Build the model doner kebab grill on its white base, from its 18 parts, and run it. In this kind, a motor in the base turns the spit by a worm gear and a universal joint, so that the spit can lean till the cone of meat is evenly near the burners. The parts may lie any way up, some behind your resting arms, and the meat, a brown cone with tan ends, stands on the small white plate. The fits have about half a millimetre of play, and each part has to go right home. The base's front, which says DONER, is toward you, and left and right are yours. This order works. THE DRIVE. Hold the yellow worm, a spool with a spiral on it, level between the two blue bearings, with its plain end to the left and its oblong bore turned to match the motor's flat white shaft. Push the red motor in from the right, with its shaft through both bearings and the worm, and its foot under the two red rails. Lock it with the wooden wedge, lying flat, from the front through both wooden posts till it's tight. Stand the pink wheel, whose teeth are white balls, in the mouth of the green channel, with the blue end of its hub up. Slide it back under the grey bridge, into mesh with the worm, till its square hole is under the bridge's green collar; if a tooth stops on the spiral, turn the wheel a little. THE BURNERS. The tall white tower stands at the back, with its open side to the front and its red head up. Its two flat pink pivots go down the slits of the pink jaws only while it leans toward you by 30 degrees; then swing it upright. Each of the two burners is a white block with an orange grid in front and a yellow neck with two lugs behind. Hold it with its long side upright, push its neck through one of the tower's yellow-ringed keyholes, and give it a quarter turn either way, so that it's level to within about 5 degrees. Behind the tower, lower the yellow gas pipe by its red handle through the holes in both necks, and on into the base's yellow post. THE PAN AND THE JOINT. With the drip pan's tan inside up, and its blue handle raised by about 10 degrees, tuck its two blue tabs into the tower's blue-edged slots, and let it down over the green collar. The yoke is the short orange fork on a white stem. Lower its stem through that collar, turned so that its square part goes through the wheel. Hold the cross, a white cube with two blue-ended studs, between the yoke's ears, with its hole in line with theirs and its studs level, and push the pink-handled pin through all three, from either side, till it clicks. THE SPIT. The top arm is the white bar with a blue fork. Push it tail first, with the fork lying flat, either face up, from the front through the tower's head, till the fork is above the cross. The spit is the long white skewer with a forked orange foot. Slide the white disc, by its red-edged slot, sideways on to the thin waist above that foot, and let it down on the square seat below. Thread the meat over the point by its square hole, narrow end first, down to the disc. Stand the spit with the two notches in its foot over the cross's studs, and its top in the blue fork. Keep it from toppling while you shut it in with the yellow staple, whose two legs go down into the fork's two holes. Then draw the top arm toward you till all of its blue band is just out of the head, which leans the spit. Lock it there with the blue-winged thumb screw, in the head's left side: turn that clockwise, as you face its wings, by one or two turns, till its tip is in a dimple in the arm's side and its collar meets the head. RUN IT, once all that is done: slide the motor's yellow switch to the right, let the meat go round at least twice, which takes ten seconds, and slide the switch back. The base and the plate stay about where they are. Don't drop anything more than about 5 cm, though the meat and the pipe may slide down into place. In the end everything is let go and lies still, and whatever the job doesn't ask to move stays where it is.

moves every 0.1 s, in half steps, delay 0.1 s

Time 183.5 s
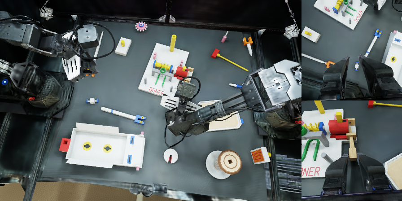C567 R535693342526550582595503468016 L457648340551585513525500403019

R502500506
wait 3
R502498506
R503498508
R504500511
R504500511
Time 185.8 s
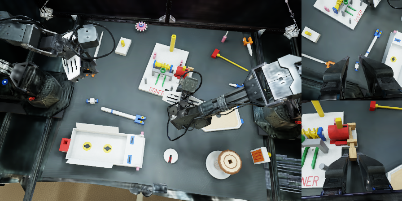C567 R537693347525551582595503469016 L457648340551585513525500403019

hold
R502502499
hold
R502504499
R502506499
R504506501
R502508499
R502506499
R502506499
R503506501
R502506499
R504508499
R502506499
R502506499
R502506499
R502506499
R502506499
R500504500
R500500500
R500500500
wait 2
R498498501
R499500503
R499500504
R501500510
R502500512
R503500514
R500500500
hold
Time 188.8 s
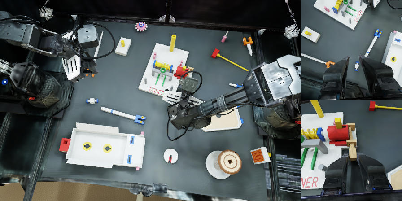C567 R537693347526550583595503469016 L457648340551585513525500403019

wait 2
R500500500500500500514
R500500500500500500513
R499500498500498500510
R496496499
R496496501
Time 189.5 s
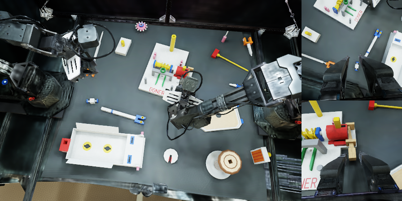C567 R538694347526551582595503468027 L457648340551585513525500403019

R497496499
hold
hold
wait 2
R497500486
R492504475
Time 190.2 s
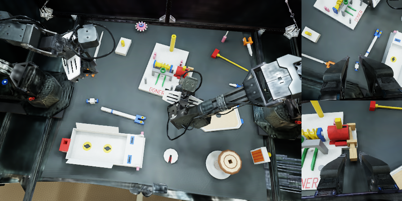C567 R537693348526550582595503469027 L457648340551585513525500403019

R490506472
R486504471
R488502477
R489502479
R489502480
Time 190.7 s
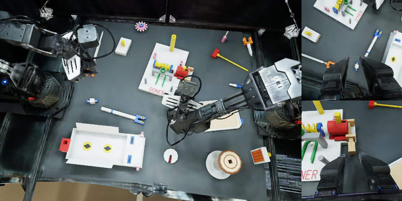C567 R537694343526550583595502469027 L457648340551585513525500403019

R490500482
R490498484
R490496484
R490496484
R492498488
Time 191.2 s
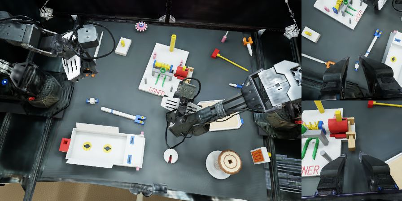C567 R536693341526550583595502469027 L457648340551585513525500403019

R493500492
R494502494
R494500494
R496502495
R499502496
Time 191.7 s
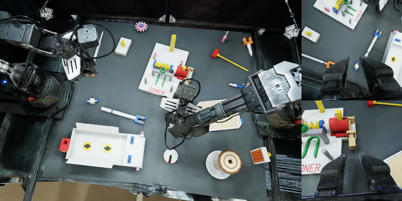C567 R535693340526550583595503469027 L457648340551585513525500403019

hold
hold
hold
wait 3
R499500503500502500479
R499498504500502500479
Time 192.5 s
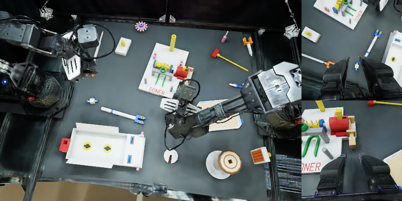C567 R535693340525550583595503469022 L457648340551585513525500403019

R503498508500502500490
R503500509
R504500511
R504500513
R504498511
R506498511
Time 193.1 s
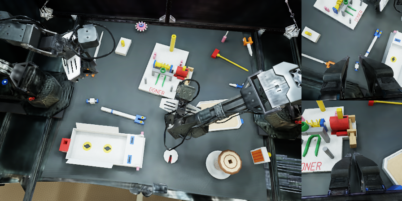C567 R534693339525551582595503469003 L457648340551585513525500403019

R504498513
R506498513
R504498513
R505500509
R504498505
R503498503
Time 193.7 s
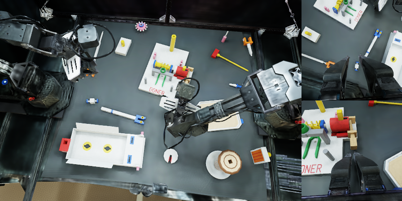C567 R534693341526551582595503468003 L457648340551585513525500403019

hold
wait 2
R501498504
R502498506
R503496508
R499494511
